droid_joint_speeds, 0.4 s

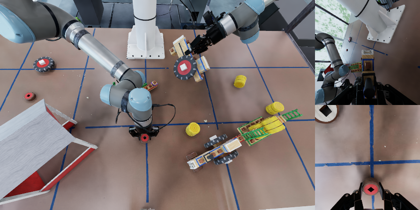R joints 37 -25 41 -61 102 -114, 668 -19 15, 25 0 -97, 4 100 1, 52. L joints -25 -84 -115 -164 -105 69, 294 217 214, 15 -73 -66, -33 59 -73, 32. Camera 803 5 700, -42 7 -90, 6 100 5

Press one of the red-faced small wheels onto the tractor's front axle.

[-0.05, -0.02, 0.66, -0.94, 0.26, 0.71, 0.52, 0.00, 0.00, 0.00, 0.00, 0.00, 0.00, 0.74]
